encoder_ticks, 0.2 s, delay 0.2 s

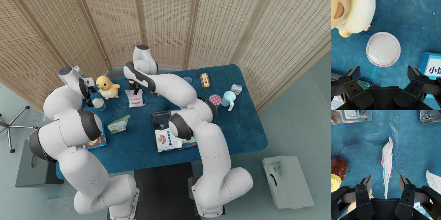R joints 21 51 13 -64 10 110 69, 622 172 152, -23 26 -94, -97 -5 22, 50. L joints 16 23 6 -114 -3 136 47, 565 474 128, -1 0 -100, -93 -37 1, 85. Camera 12 -8 1170, 40 -1 -91, -4 -100 -1
2282,2629,2198,1319,2161,3300,2832,50,2229,2307,2118,749,2011,3601,2583,85

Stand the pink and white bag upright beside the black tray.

2287,2639,2198,1299,2163,3332,2829,50,2229,2307,2118,749,2011,3601,2583,85
